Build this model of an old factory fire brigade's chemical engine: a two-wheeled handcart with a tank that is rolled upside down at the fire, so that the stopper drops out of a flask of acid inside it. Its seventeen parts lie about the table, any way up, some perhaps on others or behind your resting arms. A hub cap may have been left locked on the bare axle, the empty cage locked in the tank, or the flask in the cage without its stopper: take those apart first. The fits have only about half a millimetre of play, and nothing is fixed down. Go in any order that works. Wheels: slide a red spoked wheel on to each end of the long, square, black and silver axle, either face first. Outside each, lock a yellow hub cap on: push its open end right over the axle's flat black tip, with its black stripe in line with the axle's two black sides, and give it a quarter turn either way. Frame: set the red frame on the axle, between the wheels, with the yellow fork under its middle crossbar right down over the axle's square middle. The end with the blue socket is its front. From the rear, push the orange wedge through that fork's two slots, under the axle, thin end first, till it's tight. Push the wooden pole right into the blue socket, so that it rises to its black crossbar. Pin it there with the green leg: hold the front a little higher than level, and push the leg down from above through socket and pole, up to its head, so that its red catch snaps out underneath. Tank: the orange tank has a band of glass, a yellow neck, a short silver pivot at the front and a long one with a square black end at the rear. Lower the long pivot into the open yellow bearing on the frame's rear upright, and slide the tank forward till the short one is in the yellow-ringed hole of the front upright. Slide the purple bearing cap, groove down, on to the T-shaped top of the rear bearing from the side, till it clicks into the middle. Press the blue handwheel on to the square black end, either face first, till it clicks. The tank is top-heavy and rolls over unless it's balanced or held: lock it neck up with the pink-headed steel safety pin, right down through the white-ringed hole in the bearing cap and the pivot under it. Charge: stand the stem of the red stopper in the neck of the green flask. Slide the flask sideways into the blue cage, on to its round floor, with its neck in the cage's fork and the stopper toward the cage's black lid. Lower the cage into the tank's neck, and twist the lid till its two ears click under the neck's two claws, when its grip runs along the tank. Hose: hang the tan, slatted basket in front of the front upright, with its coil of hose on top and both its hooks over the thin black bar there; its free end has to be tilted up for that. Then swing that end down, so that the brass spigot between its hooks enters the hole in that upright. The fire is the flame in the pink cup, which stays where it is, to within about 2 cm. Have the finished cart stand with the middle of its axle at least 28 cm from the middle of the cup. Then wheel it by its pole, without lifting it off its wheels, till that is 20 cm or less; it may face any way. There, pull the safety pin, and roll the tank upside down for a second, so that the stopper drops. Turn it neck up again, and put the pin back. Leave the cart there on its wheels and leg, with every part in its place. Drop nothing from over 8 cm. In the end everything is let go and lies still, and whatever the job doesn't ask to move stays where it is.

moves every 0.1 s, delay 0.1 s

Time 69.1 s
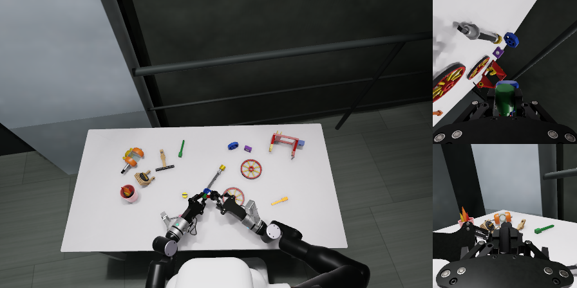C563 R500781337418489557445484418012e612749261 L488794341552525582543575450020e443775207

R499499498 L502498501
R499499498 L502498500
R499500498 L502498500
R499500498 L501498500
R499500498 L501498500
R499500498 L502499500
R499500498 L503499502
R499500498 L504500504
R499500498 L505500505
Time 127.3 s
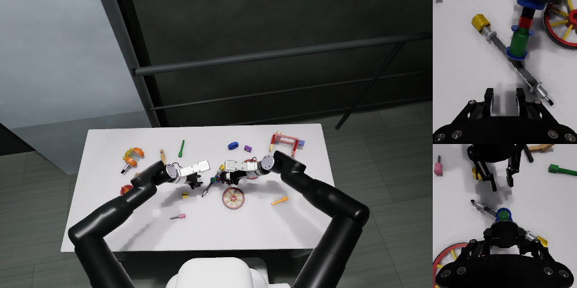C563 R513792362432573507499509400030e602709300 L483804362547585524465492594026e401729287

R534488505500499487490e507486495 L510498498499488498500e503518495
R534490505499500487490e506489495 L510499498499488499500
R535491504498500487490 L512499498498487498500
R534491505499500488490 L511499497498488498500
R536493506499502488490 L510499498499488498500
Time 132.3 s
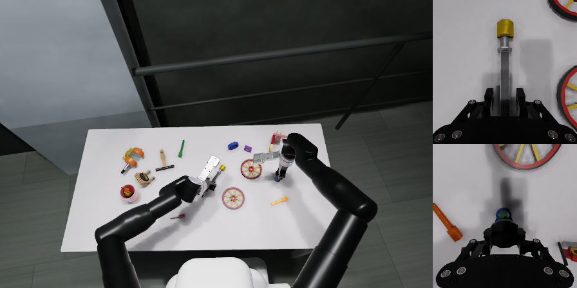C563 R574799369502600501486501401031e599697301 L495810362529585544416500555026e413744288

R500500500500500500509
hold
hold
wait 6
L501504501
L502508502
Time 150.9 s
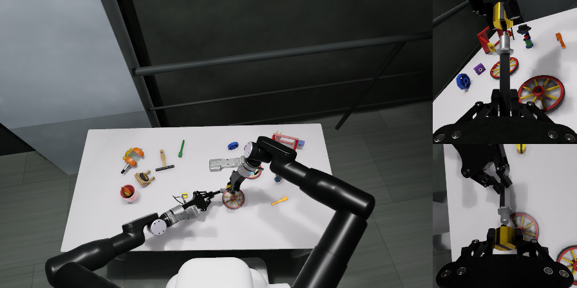C563 R515772341465592485496483402025e598693302 L497787340579525555458458580012e385733262

R499501498
R499501499
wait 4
R505496501
R511491502499500500490
R517492506499500502490
R519497511501501505490
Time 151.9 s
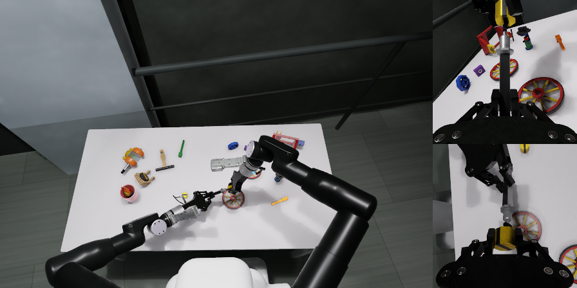C563 R517770342463591483497481402025e599694301 L497787340580525555458458580012e385733262

R516514514501501510490
R511528516501501514490
R508527511500501510490
R509526510501502510490
R508529513503503513490
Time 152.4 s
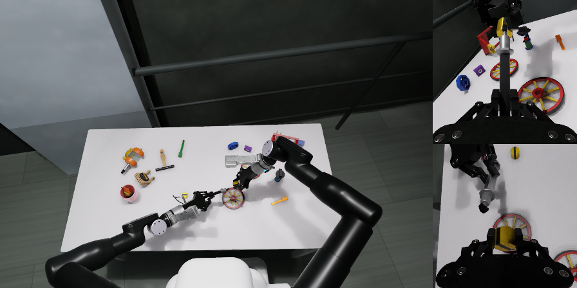C563 R521778348445583486502484401025e605702297 L497787340580525555458458580012e385733262

R512529510501504511490
R514529508501504511490
R516530511504505512490
R518529508503505510490
R521528505503506509490
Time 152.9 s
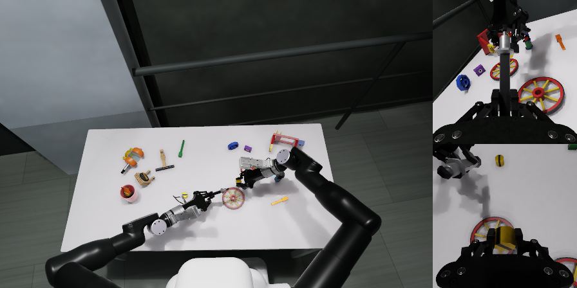C563 R527792354428569494498489401025e608712294 L497787340580525555458458580012e385733262

R524527507506507510490
R525528504504506509490
R521525501503505506490
R517521500503505504490
R515518499502504503490
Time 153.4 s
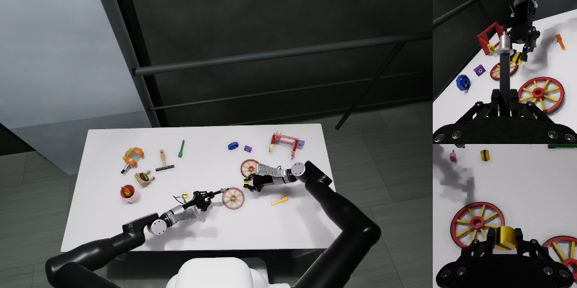C563 R535803357419558507490498401025e611720289 L497787340580525555457458580012e385733262

R513515500502503503490
R510511501502502502490
R507508500501502501490
R504507500
R503508500
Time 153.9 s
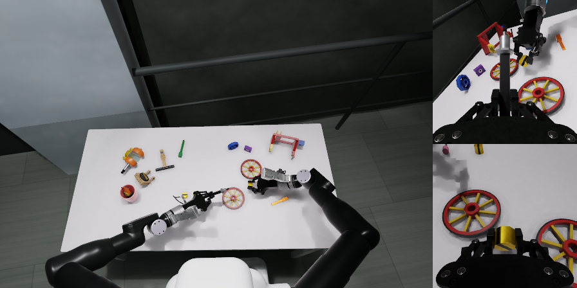C563 R540808357417555511487500401025e611724288 L497787340580525555457458580012e385733262

R502508500
R501508500500500501490
R502508500
R502506499
R501502499
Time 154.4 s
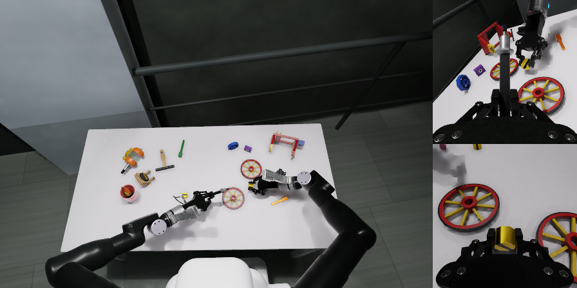C563 R540811357417554512486500401025e609726288 L497787340580525555457458580012e385733262

hold
hold
R500503500500500501490
R499506500501500502490
R499509499
R499509499500500502490
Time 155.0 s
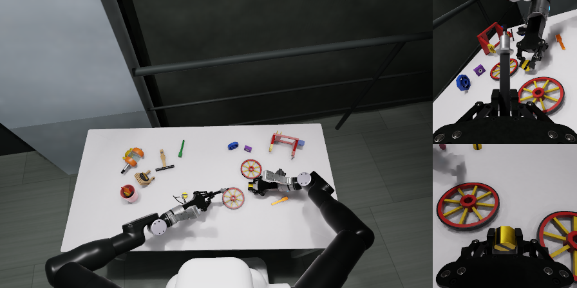C563 R540813357416552512486501401025e608728289 L497787340580525555457458580012e385733262

R499506500
R500507499
R500506500
R500505500
hold
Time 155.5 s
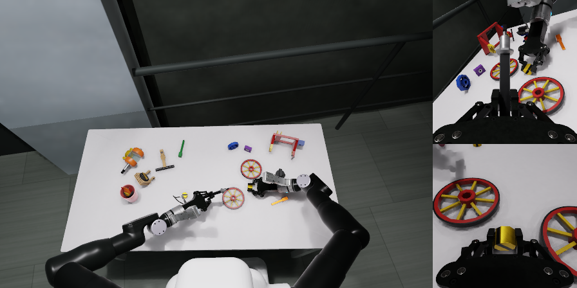C563 R540816357415551512486501401025e607730289 L497787340580525555457458580012e385733262

hold
hold
hold
R500501499500500500514
R500501499500500500512
R500500499500500500509
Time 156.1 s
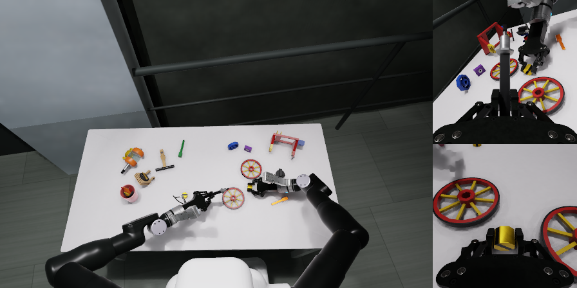C563 R540816357415551512486500401034e607731289 L497787340580525555457458580012e385733262

R500499500
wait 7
R506497500 L491500501
R511494498 L482499501
R514491498 L471497503499500501490
R513490498501500499500 L465494504
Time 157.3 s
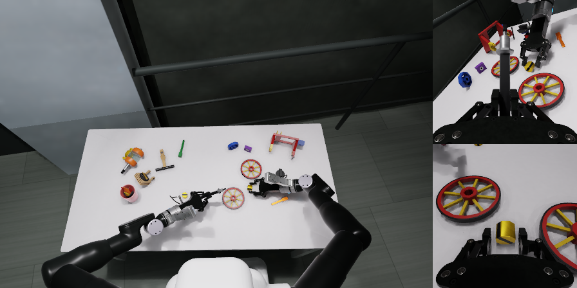C563 R543815356415551512486500401035e608729288 L493787339580525554458459581012e383731260

R513489498 L464492505
R506491497501498496500 L465492503
R499494496502496493500 L465490501
R494492498503495492500 L463489502
R492492497502495491500 L463488501
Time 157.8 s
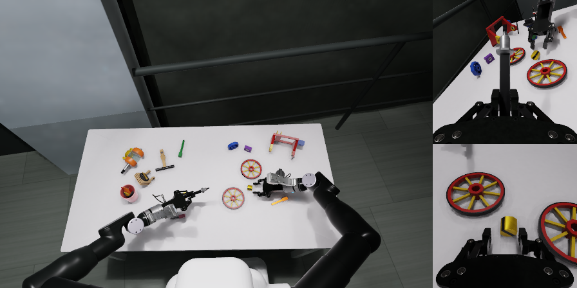C563 R546811354419558510491505400035e612723287 L474783339580526554459459581012e378723249

R489492497503494490500 L464487499
R488493497503494491500 L467487498
R486492497503492489500 L472488498
R484492496503491486500 L476489498502499499490
R480488496504490486505 L487493500
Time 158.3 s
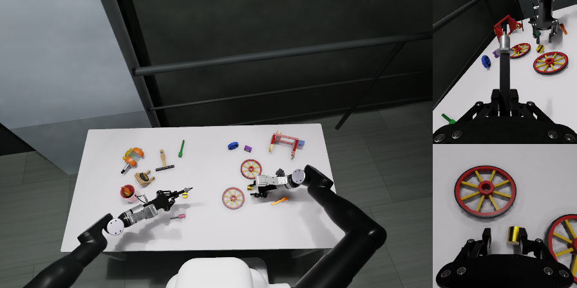C563 R541809352433574504505510401035e612717289 L459777337580525555458459581012e375718240

R479489495503489487505 L496498501
R480490495502488487500
R480490495502488486500
R480490495502488487500e484493517
R480490494501487487500e481494518
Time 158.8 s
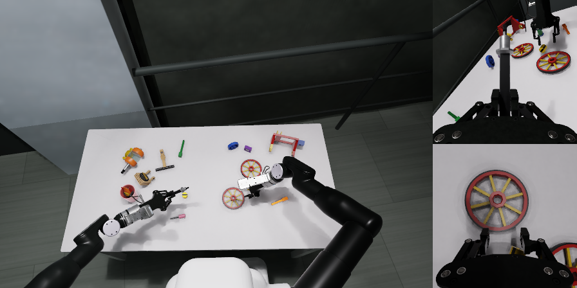C563 R533805349455589496527510404040e607710295 L457777337580525555457458580012e375717238

R479491494500487487500
R479491495500488488500
R486494497500492492500
R490500498500494495500
R493506498499495495500
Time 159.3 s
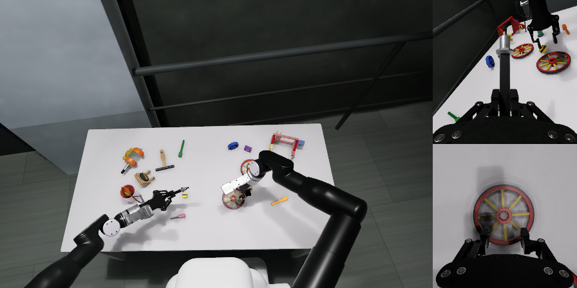C563 R526803346472596490544504410040e598707303 L457777337580525555457458580012e375717238

R493506498499496495500
R495504499500498497500
R497504499
R499506500
R498508499
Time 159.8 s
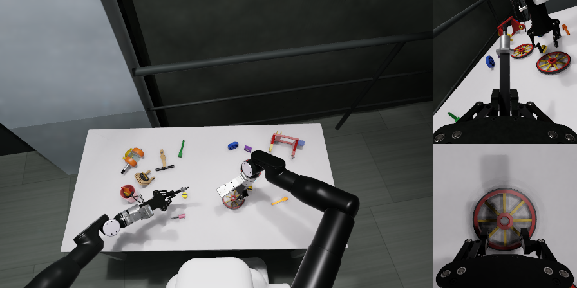C563 R524805346477597489548502412040e594707305 L457777337580525555457458580012e375717238

R498509498499499499500
R499506498
R499503499
hold
hold
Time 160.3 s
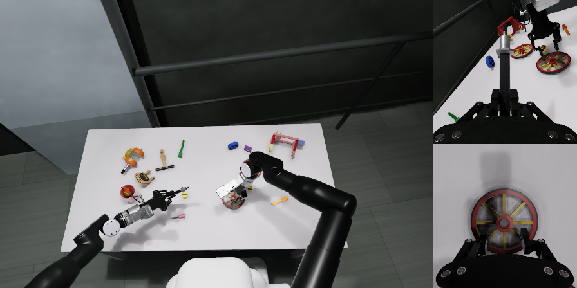C563 R523807345477597489548501412040e592709306 L457777337580525555457458580012e375717238

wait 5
R500504500
R499508500
R498511499
R498510498
R498509498
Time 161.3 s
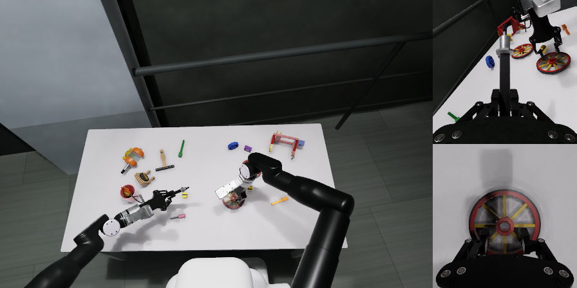C563 R523811345478597488548500412040e591710306 L457777337580525555457458580012e375717238

R498507499
R498507500
R499507500
R499507499
R499504499501501500470
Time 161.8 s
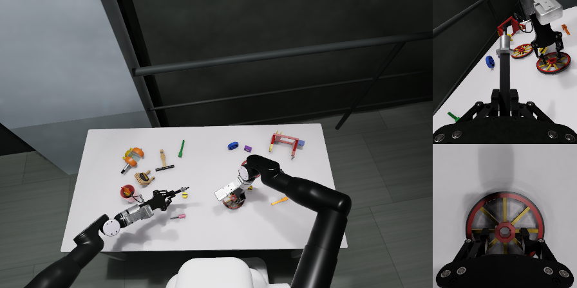C563 R522814344478597488548500412040e590712306 L457777337580525555457458580012e375717238

R499502500501500500470
R500500500500500500480
R501500500500500500485
R500500500500500500485
R500500500500500500485
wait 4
R500494500
R500489499
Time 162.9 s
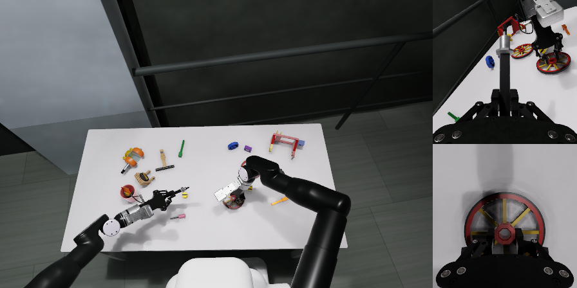C563 R522814344478597489548501412026e591712306 L457777337580525555457458580012e375717238

R500478501500500501490
R499470502500500503490
R499470504498500508490
R499473504496500512490
R502478506495502515490
